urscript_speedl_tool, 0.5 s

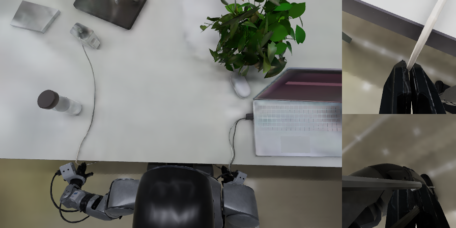R 238 863 -132, -6 70 72, 83 43 -35, 3. L -448 779 -107, -22 77 60, 93 -2 37, 3. Camera 732, -4 98 17, 100 4 0

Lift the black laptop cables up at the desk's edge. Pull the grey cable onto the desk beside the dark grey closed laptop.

speedl(in_tool([0.123, -0.096, -0.169, 0.15, 0.10, -0.62]), a=5) # right
rq_move(255) # right
speedl(in_tool([0.161, 0.031, -0.153, -0.36, 0.20, -0.31]), a=5) # left
rq_move(255) # left
